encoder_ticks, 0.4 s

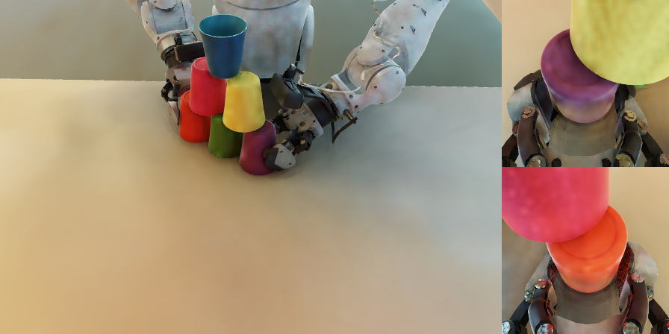R joints -123 -57 59 -114 -79 22 1, 244 -120 31, 83 30 -48, 34 -94 0, 70. L joints 79 -61 -48 -88 79 -31 -4, 336 13 31, 31 -83 -47, -94 -35 -1, 68. Camera 959 -10 595, -71 0 -70, 0 100 1
654,1396,2724,754,1151,2296,2058,70,2946,1350,1498,1045,2945,1693,1999,68

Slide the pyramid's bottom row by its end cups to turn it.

683,1404,2728,752,1159,2270,2079,56,2941,1339,1495,1052,2936,1695,1993,54
